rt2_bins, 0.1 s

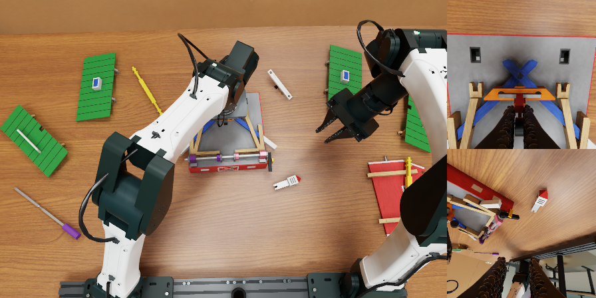R 319 -191 188, -20 48 -85, -80 -58 -14, 21. L 427 25 97, 27 -1 -96, 4 -100 2, 7. Camera 67 33 789, 35 0 -94, -2 -100 0

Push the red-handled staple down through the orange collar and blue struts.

0 128 128 128 128 128 128 200 131 130 139 126 122 130 255
